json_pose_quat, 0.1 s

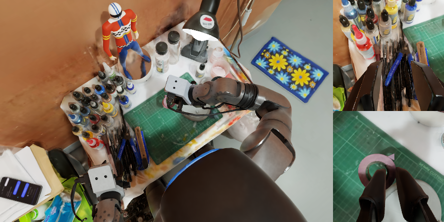R 263 -120 81, 51 39 -76, 61 -79 0, 11. L 196 141 151, 72 -32 -61, -41 -91 -1, 31. Camera 98 25 739, 20 -15 -97, -60 -80 0
{"right": {"position": [0.263, -0.120, 0.081], "rotation": [0.109, -0.889, -0.303, -0.326], "gripper": 0.011}, "left": {"position": [0.196, 0.141, 0.151], "rotation": [0.088, 0.877, -0.191, 0.433], "gripper": 0.031}}

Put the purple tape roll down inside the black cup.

{"right": {"position": [0.249, -0.185, 0.093], "rotation": [0.063, -0.911, -0.260, -0.315], "gripper": 0.000}, "left": {"position": [0.199, 0.110, 0.126], "rotation": [0.126, 0.909, -0.162, 0.363]}}
